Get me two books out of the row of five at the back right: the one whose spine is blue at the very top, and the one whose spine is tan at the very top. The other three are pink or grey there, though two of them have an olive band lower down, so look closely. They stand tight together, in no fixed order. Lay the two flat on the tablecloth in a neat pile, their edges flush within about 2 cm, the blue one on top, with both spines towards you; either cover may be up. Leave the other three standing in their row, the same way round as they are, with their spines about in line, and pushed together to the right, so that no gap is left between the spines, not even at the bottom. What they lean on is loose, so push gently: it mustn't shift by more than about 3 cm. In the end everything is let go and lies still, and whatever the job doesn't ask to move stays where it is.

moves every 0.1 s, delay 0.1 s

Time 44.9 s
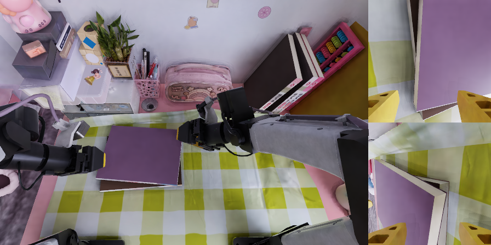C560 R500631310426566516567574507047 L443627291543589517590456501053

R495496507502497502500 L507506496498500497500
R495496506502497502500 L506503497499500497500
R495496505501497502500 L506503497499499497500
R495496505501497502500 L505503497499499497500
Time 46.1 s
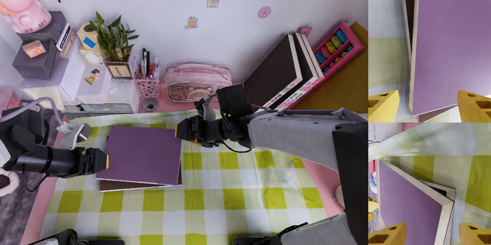C560 R499630312425564514565575509047 L444629290545588516589454502053

hold
hold
R497501498 L503500501
R494501497 L506500502
R492501496 L509500500
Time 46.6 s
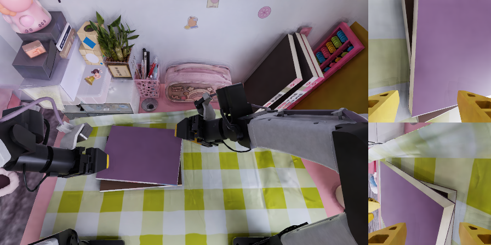C560 R498630312424563516565575511047 L445629290545588516589454502053

R491503496 L510500498
R488504496497500499500 L508499495
R488505497497501498500 L506497493
R488503500498501498500 L505497491
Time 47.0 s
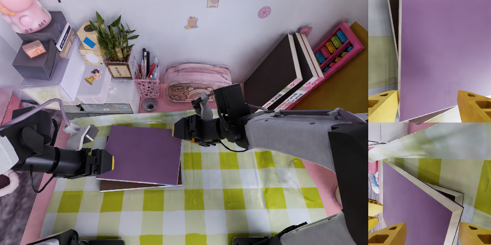C560 R496630312424563515565576510047 L448630289546588515589454502053

R489501501 L505497490
R489501500 L505498491
R489501498 L506498491
R488501497 L507498490
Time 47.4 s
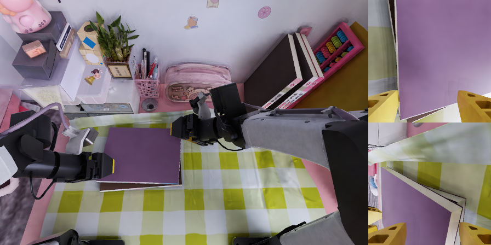C560 R495630313425564516565575510047 L448630287544588517589455502053

R488501497 L507498490
R488501496 L507498491
R488501495 L507498491
R489501494 L507498492
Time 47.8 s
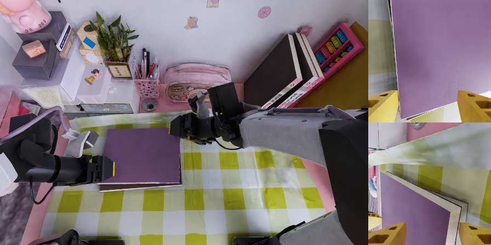C560 R494630314425564517566574510047 L449630285543589518590456502053

R490501494 L506498494
R491501493 L506498495499501497500
R491501493 L506498496499501497500
R492501493498498501500 L506497497500501497500
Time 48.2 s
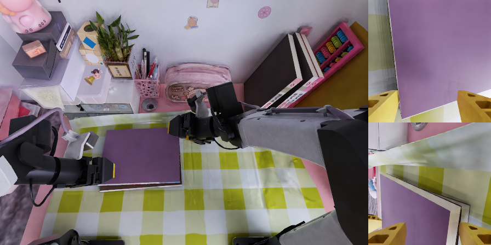C560 R494630315426564518566574510047 L449630285542589517590457502053

R492501493498498501500 L506497497500501497500
R493501493497498501500 L506497498500501497500
R495501493497498501500 L506497499501501497500
R495501493497498501500 L505497500501501497500
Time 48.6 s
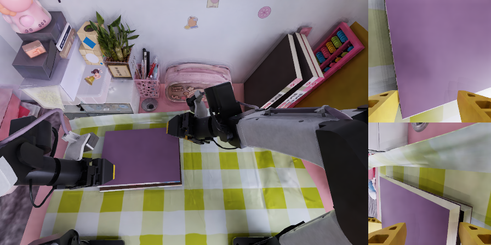C560 R493630315426565518567574509047 L449630283543589516590457503053

R495501493498498501500 L505497501
R495501493498498501500 L504497502
R496501492498498501500 L504497502
R504499491498498502500 L498496502
R513497490498498501500 L493495503
